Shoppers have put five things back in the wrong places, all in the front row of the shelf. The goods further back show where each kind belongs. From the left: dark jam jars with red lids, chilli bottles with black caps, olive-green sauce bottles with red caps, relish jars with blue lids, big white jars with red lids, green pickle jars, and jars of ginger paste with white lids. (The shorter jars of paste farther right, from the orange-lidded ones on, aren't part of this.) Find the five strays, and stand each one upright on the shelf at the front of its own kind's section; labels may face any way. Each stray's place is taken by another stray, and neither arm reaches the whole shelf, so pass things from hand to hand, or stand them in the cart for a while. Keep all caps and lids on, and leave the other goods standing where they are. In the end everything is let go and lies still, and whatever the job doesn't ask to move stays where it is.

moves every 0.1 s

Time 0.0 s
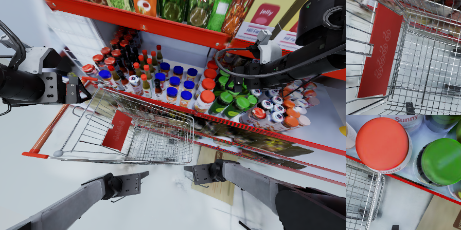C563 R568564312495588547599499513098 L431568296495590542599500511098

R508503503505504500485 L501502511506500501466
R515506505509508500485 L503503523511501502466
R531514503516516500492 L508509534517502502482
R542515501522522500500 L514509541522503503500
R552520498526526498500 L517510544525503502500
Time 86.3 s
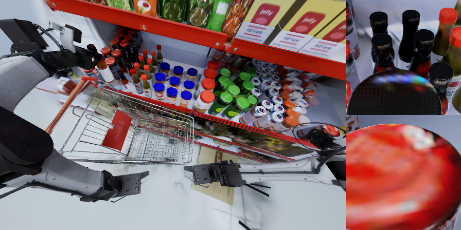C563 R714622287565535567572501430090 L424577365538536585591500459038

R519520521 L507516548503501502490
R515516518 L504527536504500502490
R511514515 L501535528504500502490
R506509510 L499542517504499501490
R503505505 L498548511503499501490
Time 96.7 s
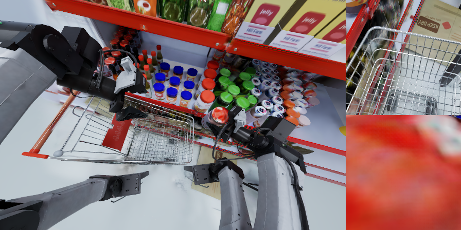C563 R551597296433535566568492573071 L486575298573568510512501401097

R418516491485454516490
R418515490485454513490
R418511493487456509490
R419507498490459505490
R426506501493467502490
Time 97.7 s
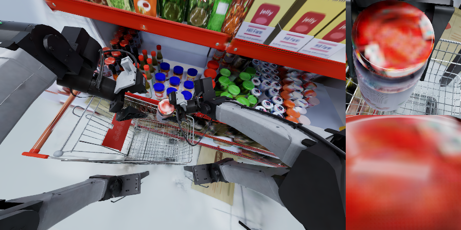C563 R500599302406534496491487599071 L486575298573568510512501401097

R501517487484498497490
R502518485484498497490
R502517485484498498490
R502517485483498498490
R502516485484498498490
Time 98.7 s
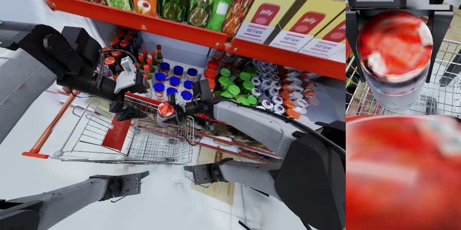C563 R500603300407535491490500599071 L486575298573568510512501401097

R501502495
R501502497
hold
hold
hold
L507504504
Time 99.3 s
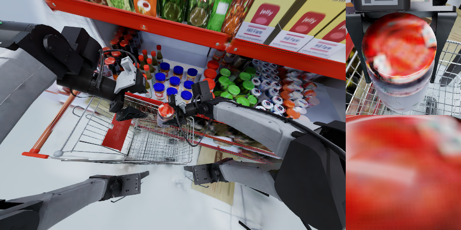C563 R500604299407535490490502599071 L486575298573568510513501401097

L513508508501498499500
L522514510
R500498501 L527518510
L528516510503498500500
L525515510504498501500
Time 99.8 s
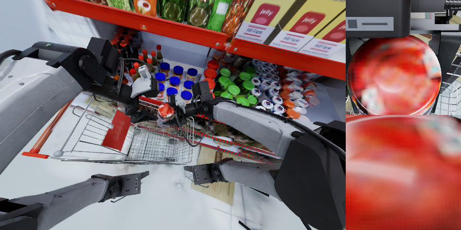C563 R500604299407535490490502599071 L496582298574567507511497401097

R500498501 L521515511505497501500
L519515511505497502500
L517516511505497502500
L517515511505498502500
L514514509504498502500
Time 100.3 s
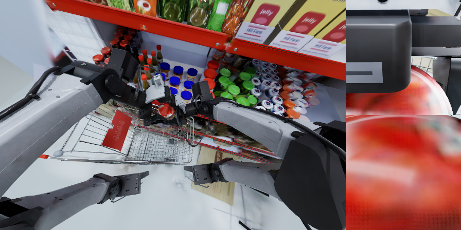C563 R500604299407535490490502599071 L504588299575566507511498401097

L511513507503498502500
L506510507502498503495
L502507507502498503495
L500505507503498503500
L499505507503498503500
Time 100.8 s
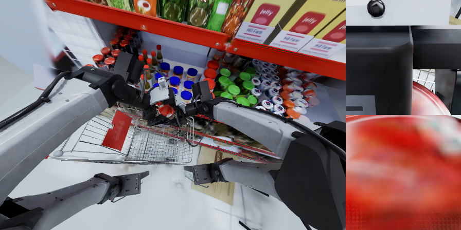C563 R500604299407535490490501599071 L506590299575566507511498401092

L499505506502499503500
L499505505502499503500
L499505504502499502494
L500504504501499501494
L500503502
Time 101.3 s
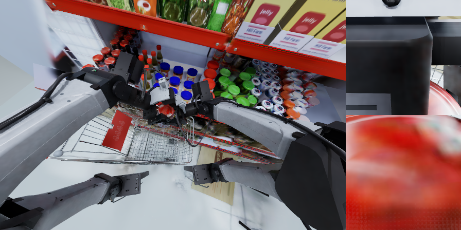C563 R500604299407535490490501599071 L506591300573567510513501401087

hold
hold
hold
L500501500499500500495
L500501500499500500495
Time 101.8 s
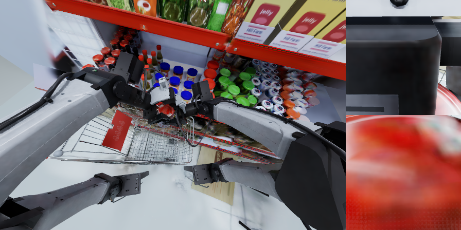C563 R500604299407535490490501599071 L506591300573568510513501401084

hold
hold
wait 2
L500499499500501500494
L500499499500501500494
hold
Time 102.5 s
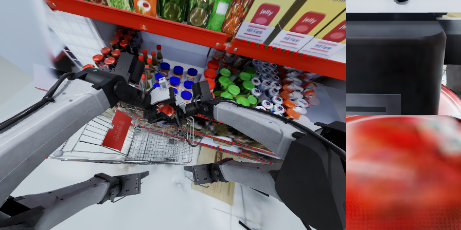C563 R500604299407535490490501599071 L506591300573568510513500401077

hold
hold
hold
L500498500501500500460
L500498501501500500460
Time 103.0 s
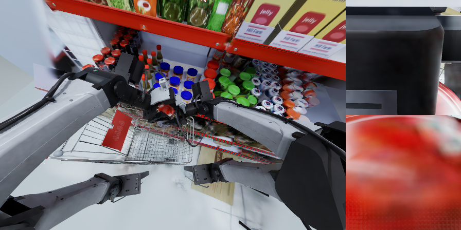C563 R500604299407535490490501599071 L506592300573568509513499401071

L500498501501500500460
L500498501501500500460
L500498501501500500460
L500498501
L500498501
L500498501
L500498501
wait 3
R502509499498501497490 L504490502503501497490
R504517499496502494490 L507482503506502494490
R504517498496502494490 L507482503506502494490
R504517498496502494490 L506483503506502494490
R504517498496502494490 L506483503506502494490
R504517498496502494490 L506483503506502494490
R504517498496502494490 L507483503506502494490
R504517498496502494490 L506483503506502494490
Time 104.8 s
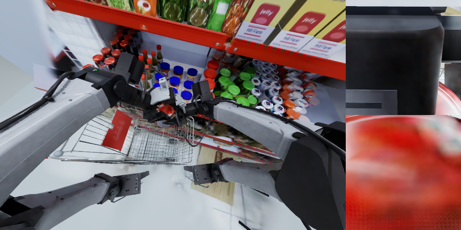C563 R500603299407535490490501599071 L506591300572568509513500401071

R502508499498501497523 L503492502503501497490
R500500500500499500523 L500501500500500500490
R500500500500500500521
hold
R505504498498500498500
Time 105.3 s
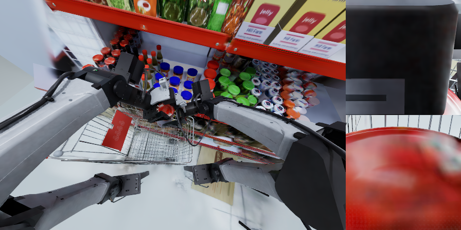C563 R500602299406533489488499599093 L506592300572569509513500401071

R510504497497500498500
R514503496497500497500 L492498505500496499490
R516504497497500497500 L483497511500491500490
R518503495496500497500 L464494521500481500490
R520501494496500497500 L446491531501472500490
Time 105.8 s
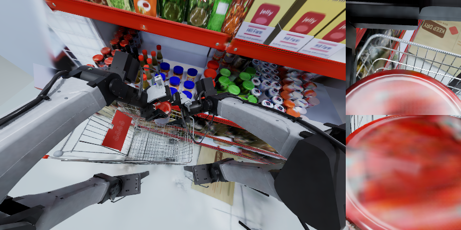C563 R504599299406533489487498599093 L500592304571569515522499402071

R522500494495500497500 L428487538502464500490
R523499494495499496500 L420483542503460500490
R523499493495499496500 L418481544504460500490
R523501492493499496500 L418481545504461500490
R523504490492499496500 L418478546505463500490
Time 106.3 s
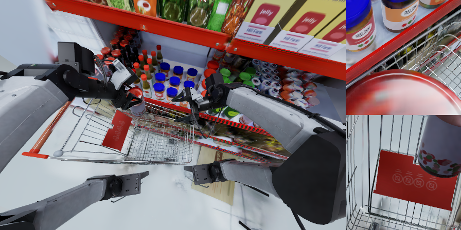C563 R512594302406533491488493599093 L468589318554570546566498425071

R523503490491498497500 L417473549507464501490
R523501490491498497500 L415472553508466501490
R523500490491498497500 L413474553507466502490
R521500492491499497500 L411475551507468502490
R520502494491500497500 L410474550507469503490
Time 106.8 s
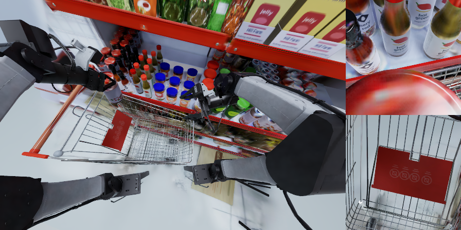C563 R521590304406533493489491599093 L436584334531570564591499458071

R513505492490499497500 L411474548506470503490
R508509490490499497500 L412475546505472502490
R503510488490498497500 L419477541504475501490
R503511490490498496500 L426481535503477501490
R503511490489499496500 L444486525502483501490
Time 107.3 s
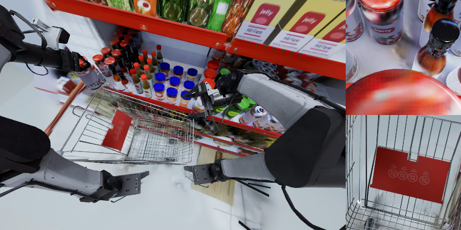C563 R523589304406533492489491599093 L406580351511570571599500486071

R503511491489499496500 L460488518502487500490
R502510492491499496500 L476489510502492501490
R502508494493499497500 L485487506503494501490
R501505496496500498500 L489486504504495503490
R501504497 L488485504505495503490
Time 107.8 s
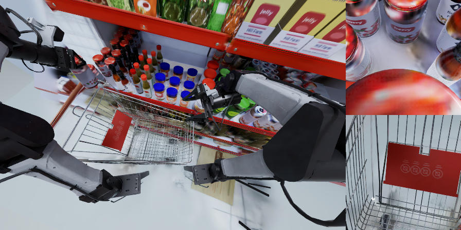C563 R523591302407535489488499599093 L401581353509572569599496491071

R501502498 L488484505506495504490
L488484506506495504490
L488484506506496504490
L489484505506497504490
L492486504505498504490
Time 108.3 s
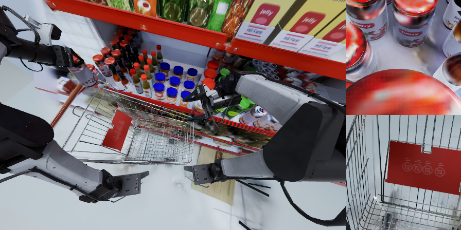C563 R523592301407535489488500599093 L399579354506570571600498494071

L495489503504499503490
L499493501
L501494500
L502495499
L502496499
L502496499
L502496499
L502496499
L502496499
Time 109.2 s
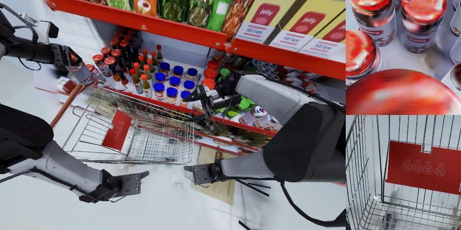C563 R524592301407535489488500599093 L398578354504569572600500495071

L501496499
L501496499
L502496499
L502496499
L501497499
L501498500
hold
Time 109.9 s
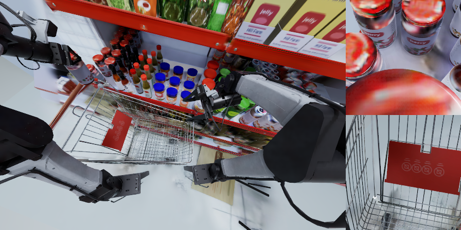C563 R524592301407535489488500599093 L398577354503568573600500495071

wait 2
L501502500
L501502500
L501502500
L501502500
hold
L500502500
L502500511503501500490
L504497522508501500490
L507497538513503500490
L512499553517504500490
L516511560516505500490
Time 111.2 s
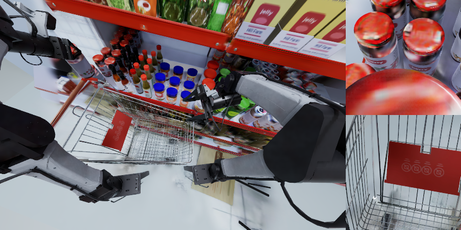C563 R523592301407535489488500599093 L400572361503559581600504494071

L516526562513506498490
L511547554505504497490
L505559544499502498490
L499562532495500499490
L496559525493499501490
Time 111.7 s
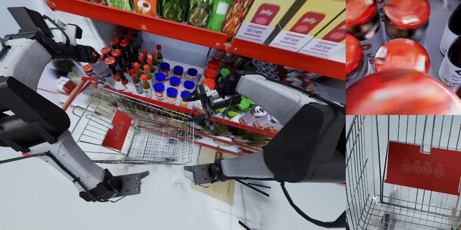C563 R523592301407535489488500599093 L406588376511558581599500487071

L495556521493498502490
L495556519492498504490
L497554516492498503490
L497552514492499503490
L498545511493499503490
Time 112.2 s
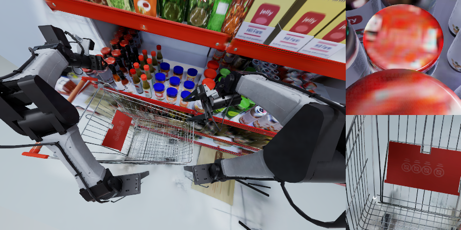C563 R523592301407535489488500599093 L406603380510565575599498488071

L498539509494499502490
L497530506495499502490
L497524504497499502490
L497521503497499502490
L498521503497499502490
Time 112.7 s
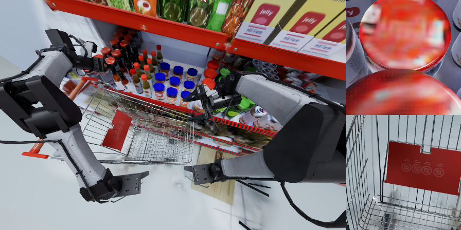C563 R523592301407535489488500599093 L406607382510566574599499488071

L498521503497499502490
L498521503497499502490
L498521502497500502490
L499518502497500501490
L499512501
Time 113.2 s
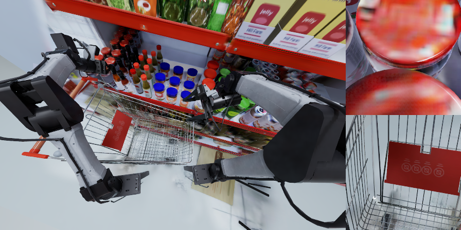C563 R523592301407535489488500599093 L406612382509569572599500488071

L499503500
L500496500
L500493500
L500493500
L500494500
L500494500
L500494500
L500494500
L500494500
L501494500
L500495502503500500490
L500497503504500501490
L500500504505500500490
